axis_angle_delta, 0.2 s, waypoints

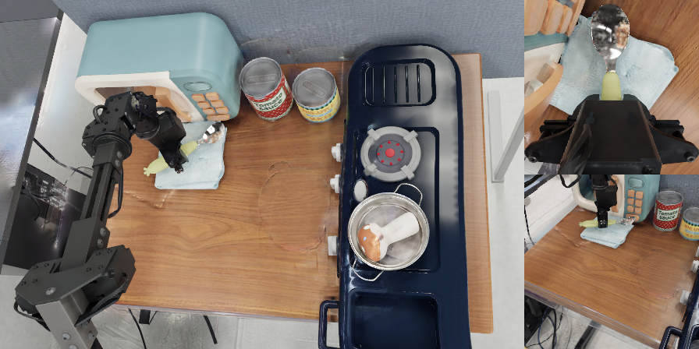R 419 115 37, -1 -3 -100, -85 -53 2, 20. Camera 159 -250 741, 29 29 -91, 12 -96 -26

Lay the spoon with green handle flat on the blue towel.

position: 0.1 0.5 -1.4; rotation: -0.25 0.44 0.86 1.4; gripper: 1.0
